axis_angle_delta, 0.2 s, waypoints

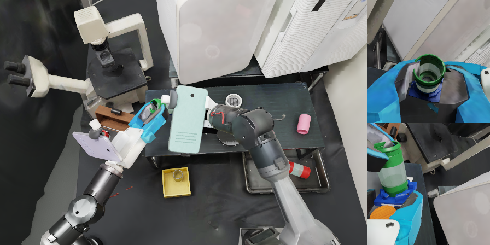R 381 -48 269, 55 49 -67, 82 -19 54, 63. L 371 18 302, 87 -49 -5, -36 -70 62, 33. Camera 57 -44 910, 40 -2 -92, -5 -100 0

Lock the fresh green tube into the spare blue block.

right position: -0.3 0.1 0.0; rotation: 0.04 0.87 0.50 0.7; gripper: 2.2
left position: -0.1 -0.1 0.0; rotation: 0.84 -0.53 -0.13 1.6; gripper: 0.0
